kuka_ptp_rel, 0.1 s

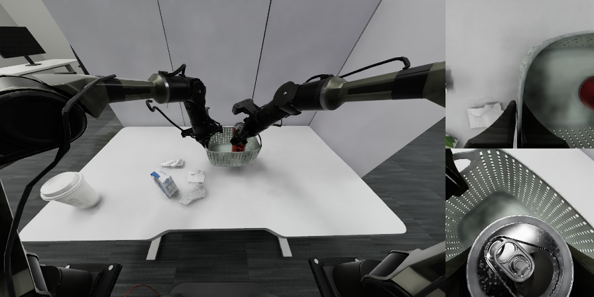R joints 22 102 -71 29 34 -49, 392 -82 154, 37 46 -80, 77 -64 -1, 67. L joints -33 120 -102 -1 67 -33, 383 45 122, 10 -10 -99, 5 -99 11, 2. Camera 12 -13 453, 73 -1 -69, -2 -100 0

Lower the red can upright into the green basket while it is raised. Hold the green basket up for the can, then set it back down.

R: PTP_REL {A1 -0.20, A2 -0.90, A3 0.25, A4 -0.32, A5 0.63, A6 0.24}
R: GRIP(90.5)
L: PTP_REL {A1 -0.07, A2 -0.05, A3 0.56, A4 0.17, A5 -0.84, A6 -0.13}
L: GRIP(0.0)
